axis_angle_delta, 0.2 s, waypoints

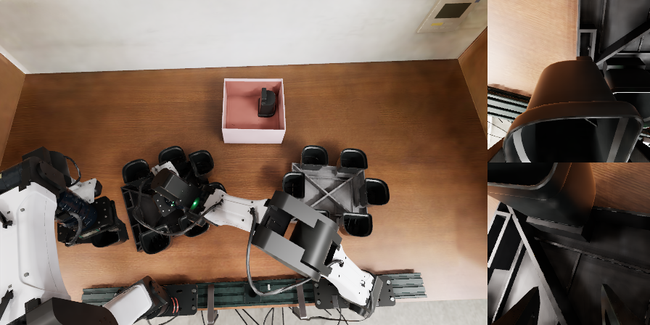R 281 258 38, 30 63 -72, 61 -70 -36, 39. L 160 344 167, -17 -4 -98, 35 -94 -2, 61. Camera 66 22 794, 37 -1 -93, -4 -100 -1

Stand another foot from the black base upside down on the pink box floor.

right position: 0.1 1.0 7.7; rotation: 0.98 -0.06 0.20 3.8; gripper: 4.0
left position: 1.7 -1.5 8.3; rotation: -0.15 -0.97 0.20 20.4; gripper: 5.5
